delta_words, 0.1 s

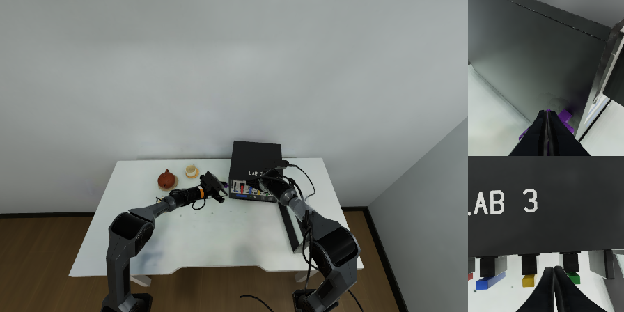R 138 760 465, 6 90 44, 99 -2 -11, 0. L -44 826 515, 70 45 56, 62 0 -78, 0. Camera 945, 1 77 64, 100 -1 0

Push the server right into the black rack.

R left 17 up 14 near 19 tipaway 11 open 1 L left 3 down 6 near 1 tipnear 1 tipleft 1
